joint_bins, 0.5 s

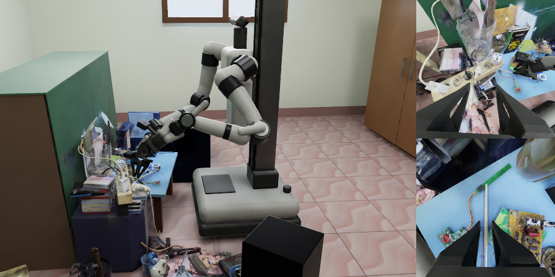R joints -7 1 -32 -76 -20 48 -30, 525 28 38, 29 36 -89, 78 -63 -1, 22. L joints 28 42 22 -143 28 52 -23, 480 247 241, 72 -33 -61, -42 -91 0, 50. Torso joints 249. Base. Camera 375 1709 830, -11 -93 -34, -99 12 0

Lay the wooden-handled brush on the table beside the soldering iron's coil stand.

125 113 135 156 120 112 130 64 128 128 128 128 128 128 128 147 128 128 128 128
